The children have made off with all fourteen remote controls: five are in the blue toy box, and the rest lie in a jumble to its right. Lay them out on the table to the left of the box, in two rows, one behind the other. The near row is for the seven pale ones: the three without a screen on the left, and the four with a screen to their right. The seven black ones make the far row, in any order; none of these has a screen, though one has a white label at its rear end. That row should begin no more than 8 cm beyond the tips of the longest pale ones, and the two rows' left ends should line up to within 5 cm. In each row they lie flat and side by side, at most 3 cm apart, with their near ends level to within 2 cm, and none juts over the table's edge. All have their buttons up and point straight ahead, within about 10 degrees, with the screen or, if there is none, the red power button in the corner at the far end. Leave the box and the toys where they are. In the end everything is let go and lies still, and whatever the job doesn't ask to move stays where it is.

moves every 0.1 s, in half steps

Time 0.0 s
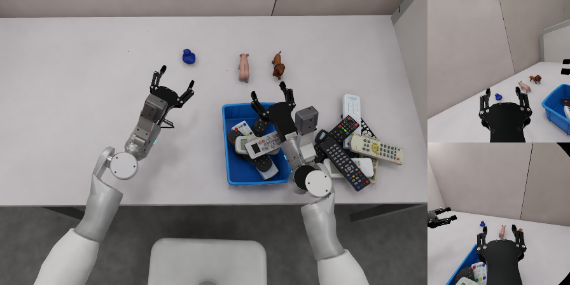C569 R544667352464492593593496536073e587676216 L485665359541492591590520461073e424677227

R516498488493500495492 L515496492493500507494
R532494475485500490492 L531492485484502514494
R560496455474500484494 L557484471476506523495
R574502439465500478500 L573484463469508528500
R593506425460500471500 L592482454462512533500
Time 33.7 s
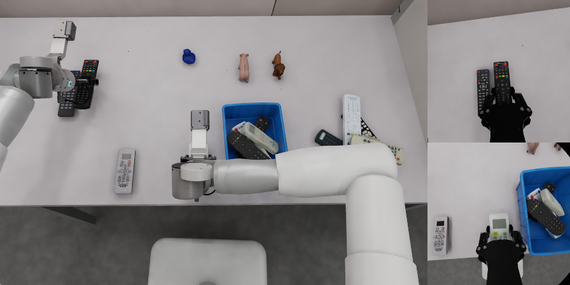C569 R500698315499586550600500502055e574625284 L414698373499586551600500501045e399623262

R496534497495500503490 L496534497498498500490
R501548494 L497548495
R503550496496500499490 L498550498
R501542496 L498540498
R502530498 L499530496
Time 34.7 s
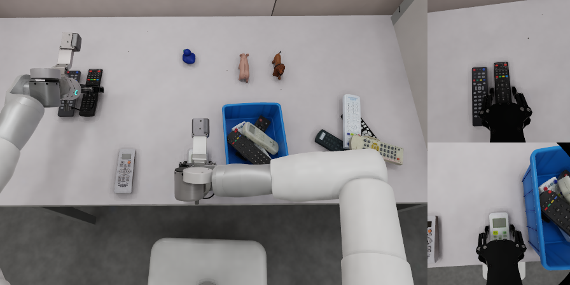C569 R500709314497588548600502502063e573628283 L413708373499587550600500502053e402627263

R502448502 L500448498
R502412502500498500507 L499412504500498500520
R502390502500498500507 L502396502500500500520
R551402510506484499505 L503408507502500498513
R599426512511470496500 L501430504
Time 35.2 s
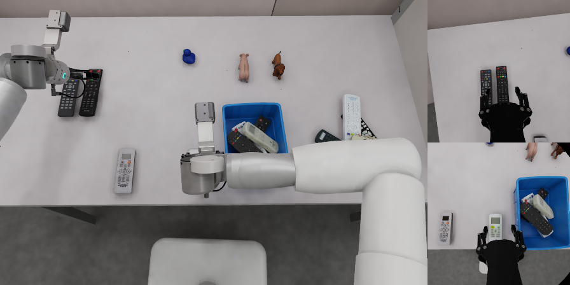C569 R506689315494587549599500511070e583618282 L413689373498587550600501502071e398620261

R634452511509466491500 L502466500
R635464507509464491500 L500486502
R640472508507468491500 L500500498
R643478506506468491500
R645480507504468490500
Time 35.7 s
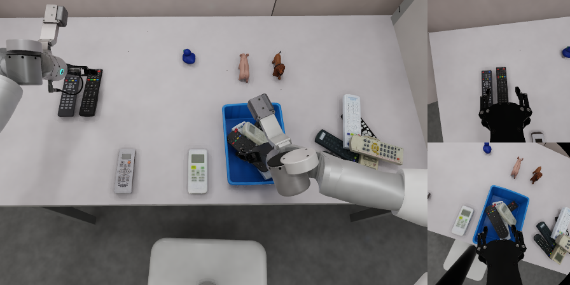C569 R541681318484584552590490543070e616607259 L413686373499587550600500502071e398619261

R643484504501470492500e591498356
R643486506499470494500e571506357
R645492505497470493500
R647492507495470493500
R653492508493466495500e519498408
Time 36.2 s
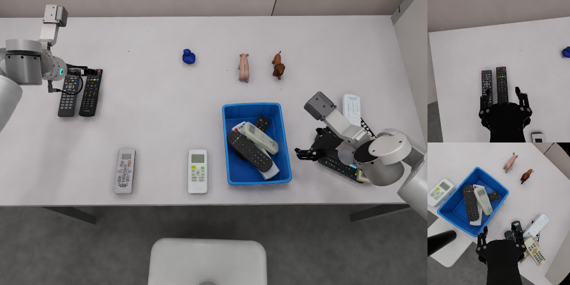C569 R572678320474585546572485568070e631606230 L413686373499587550600500502071e398619261

R663496507489462494500e511500429
R621498501490474496500e507500457
R634498501489470494500e502500472
R638500508488466498500 Le500486502
R646504511488466500500 Le500486502
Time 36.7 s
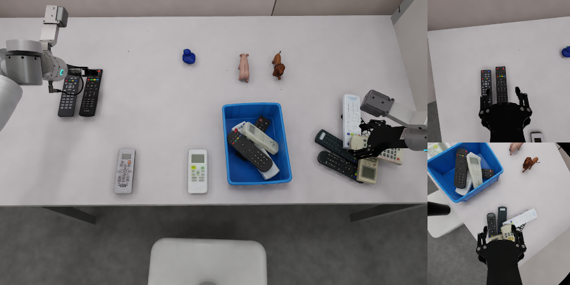C569 R604677321465589528546491588070e632606224 L414686373499587550600500502071e398618261

R632510511490468502500 L495496503
R616514510490472502500
R584522507491480503500
R560524505494486501500
R528516500496492501500
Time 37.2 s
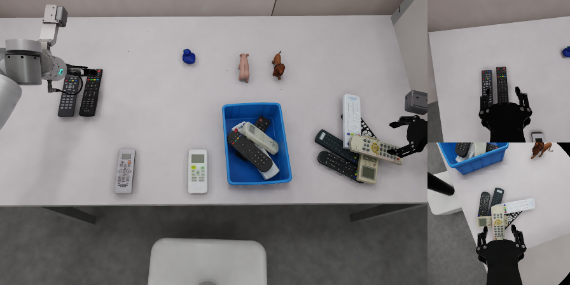C569 R627681323459590514527497596070e630607235 L413686373499587550600500502071e398618261

R510506500
hold
hold
R496502499
R496502499
hold
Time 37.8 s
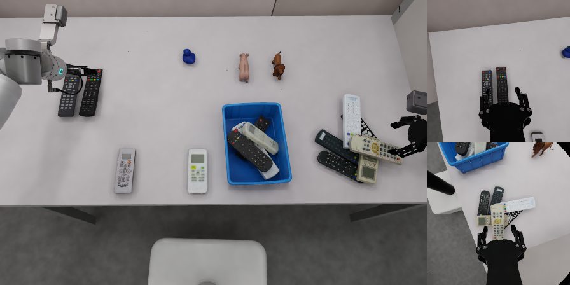C569 R627681323458590513526498597070e629607236 L413686373499587550600500502071e398617261

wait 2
R496518499
R492536499
R490558498498502500500
R486570500
R488568500
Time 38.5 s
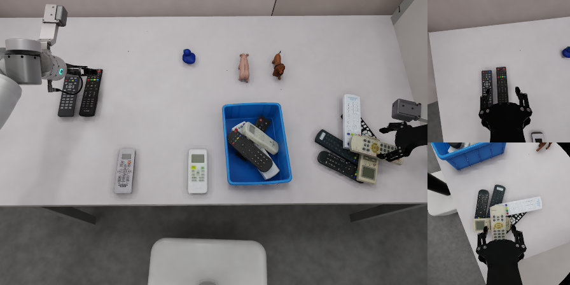C569 R625693324458590514527498596070e629609239 L413686373499587550600500502071e398617261

R490560500
R494544501
R494534499
R498518500500500500460
R500506500500500502460
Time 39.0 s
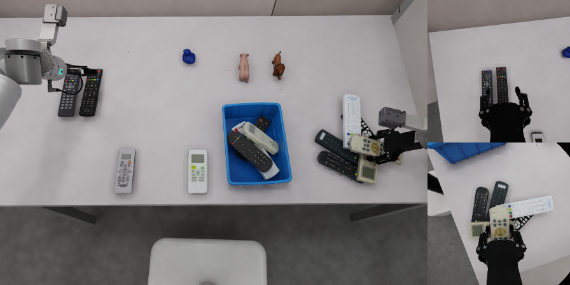C569 R623702324458590513527499596053e627611242 L413686373499587550600500502071e398617261

R502500502502502500460
R500500500500500500460
R500500500500500500460
R500500500500500500460
R500480502
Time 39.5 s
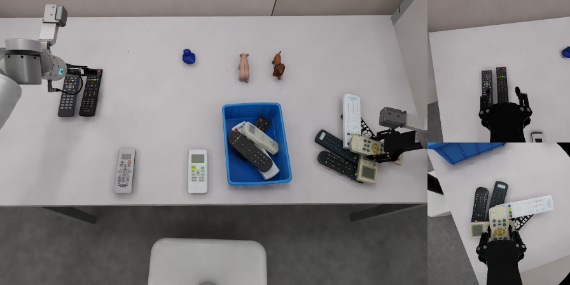C569 R623701323458590513527499596048e627611242 L413686373499587550600500502071e398617261

R500458502
R477438506
R454432511502498500490
R408444516502492500490
R376458519502492498490
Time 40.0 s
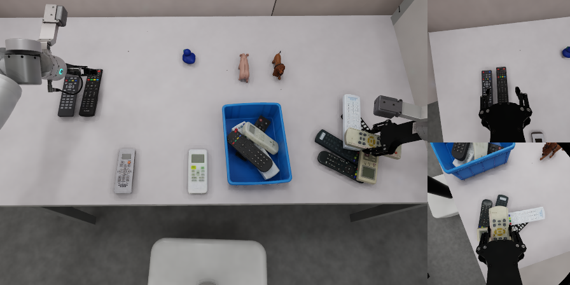C569 R611690325459590511526500597048e628608239 L413686373499587550600500502071e398617261

R357466518502490498490
R357468518502488500490
R359470518502488500490
R357472518502490498490
R358474516502490498490
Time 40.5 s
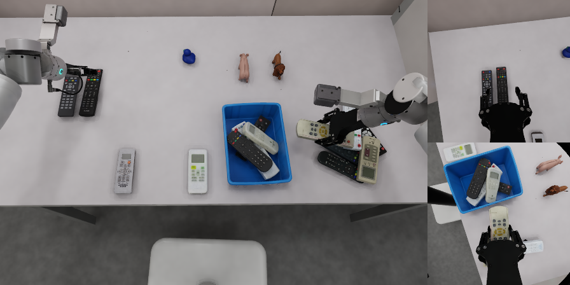C569 R577684329460591509519499598048e625606247 L413686373499587550600500502071e398617261

R358476516500490500490
R358480516500490500490
R358482516500490498490e450516571
R358488516500490498490e442524574
R354494514500490502490
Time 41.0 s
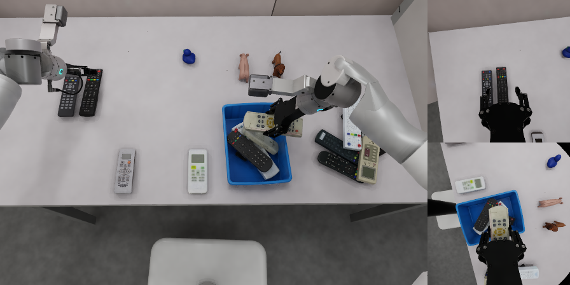C569 R541681332461592505512499599048e612609265 L413686373499587550600500502071e398617261

R358498514500490502490
R360500514500492500490
R360508514498492500490
R360514514498492500490
R366528517500492498490e387540549
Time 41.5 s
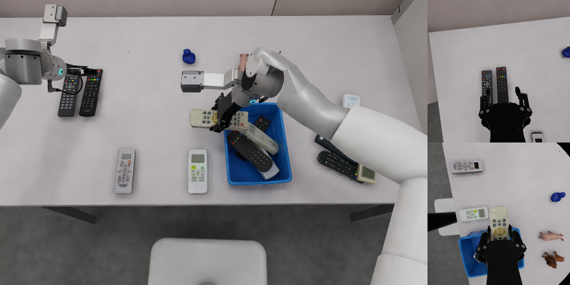C569 R507683336462592502504500600048e589613281 L413686373499587550600500502071e398617261

R366538515500492500490e381546538
R386554506496494501490
R410562508498494500490
R446560508
R467554503498498500490
